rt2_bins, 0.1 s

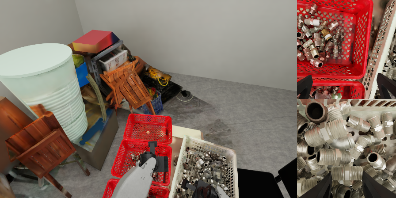R 419 -199 70, 36 9 -93, 85 -43 29, 42. L 496 19 217, 37 -19 -91, -8 -98 17, 89. Base. Camera 157 61 968, 75 -1 -66, -1 -100 0

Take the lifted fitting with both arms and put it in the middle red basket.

0 128 128 129 128 128 128 151 128 128 128 128 128 128 3 128 128 128
